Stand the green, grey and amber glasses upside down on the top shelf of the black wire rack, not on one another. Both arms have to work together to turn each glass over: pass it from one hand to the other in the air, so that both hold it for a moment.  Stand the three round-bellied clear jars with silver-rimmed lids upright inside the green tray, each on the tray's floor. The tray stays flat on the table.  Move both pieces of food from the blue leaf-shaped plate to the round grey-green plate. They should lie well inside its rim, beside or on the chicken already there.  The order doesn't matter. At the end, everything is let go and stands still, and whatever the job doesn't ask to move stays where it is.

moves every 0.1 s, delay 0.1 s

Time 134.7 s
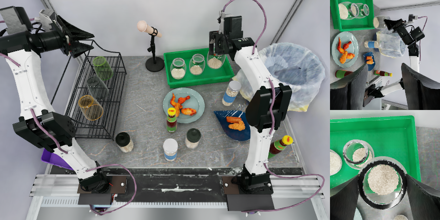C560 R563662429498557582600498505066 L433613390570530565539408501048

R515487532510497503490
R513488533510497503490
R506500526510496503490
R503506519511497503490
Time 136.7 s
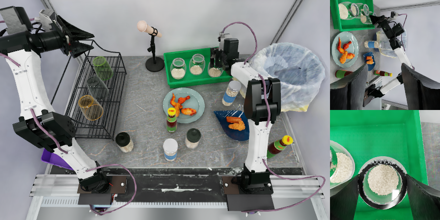C560 R570692438497553585600498505066 L433613390570530565539408501048

R498497506505498502490
R498497505504498502490
R498497504503498502490
R498497503503498502490
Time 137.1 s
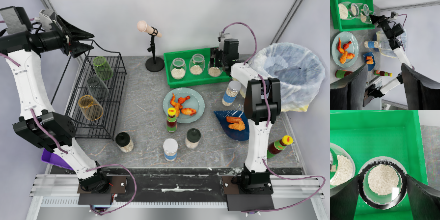C560 R570692439496551586600498505066 L433613390570530565539408501048

R498497503503498502490
R498497503503498502522
R498498503502498502522
R499498503502498501521
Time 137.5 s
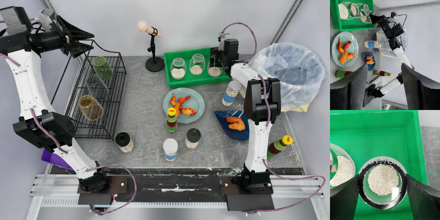C560 R570692439496550587600498506076 L433613390570530565539408501048

R499497502
R500498502
R500498502
R500498502
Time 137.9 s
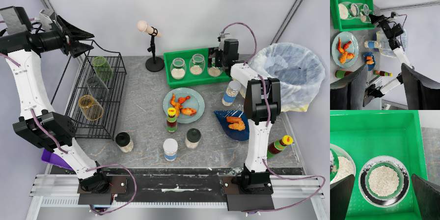C560 R570692440496549587600498506087 L433613390570530565539408501048

R500499502
R500498502
R500498502
R500498502
R500498502
R500498502
R500499502
R500499501
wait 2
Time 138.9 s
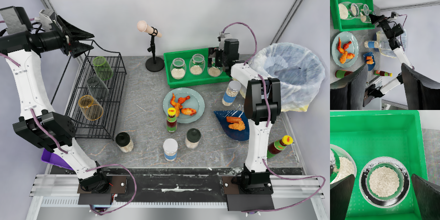C560 R569691440494549587600499507087 L433613390570530565539408501048

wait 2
R501492500
R501484500499501500500
R501468500
R501451500
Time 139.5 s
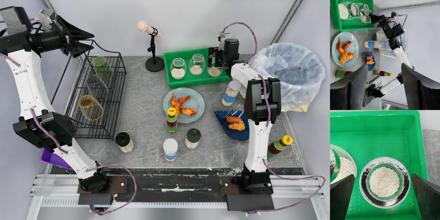C560 R569691440494549587600499507087 L433613390570530565539408501048

R500442496498498499500
R500442488496495497500
R499454471492490494500
R499462456489486491500
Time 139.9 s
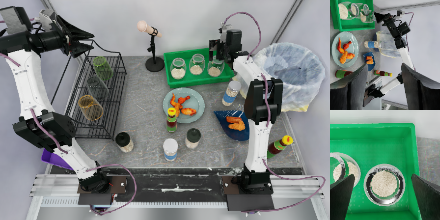C560 R569681441493551586600498510087 L433613390570530565539408501048

R499466456491487492500
R498467453492485491500
R497473449491484491500
R498482451490485491500
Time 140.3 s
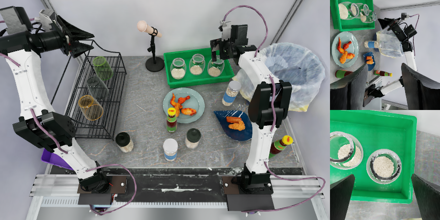C560 R569673431487558580597492522087 L433613390570530565539408501048

R498484448489485491500
R499483445489484491500
R499484447489485491500
R500482444489484491460
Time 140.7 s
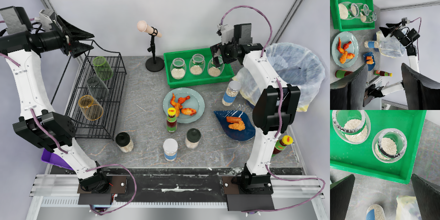C560 R568671419481567572592486537087 L433613390570530565539408501048

R500482443489483491460
R500486444489484492467
R501488441489484491494
R502489439488483491500
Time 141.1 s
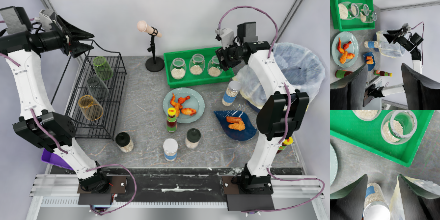C560 R568667407477574563584482551045 L433613390570530565539408501048

R502491443488484492500
R502491441488483492500
R503494439487483492500
R503496441488484492500
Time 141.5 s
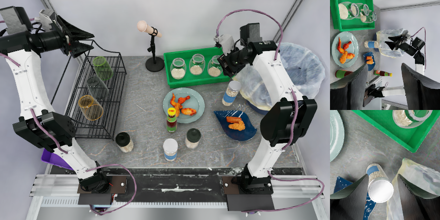C560 R569665395476581553574480564044 L433613390570530565539408501048

R505498440487483492500
R507500439487482492500
R507501444488484493500
R509506443487484492500
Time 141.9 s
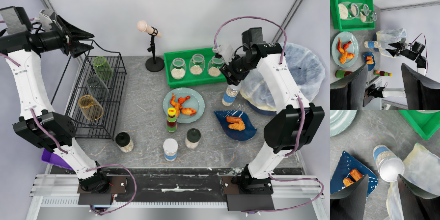C560 R570666382475588542562481576044 L433613390570530565539408501048

R511510443487483492500
R510510448487484493500
R513515449487484492500
R514518452487483491500
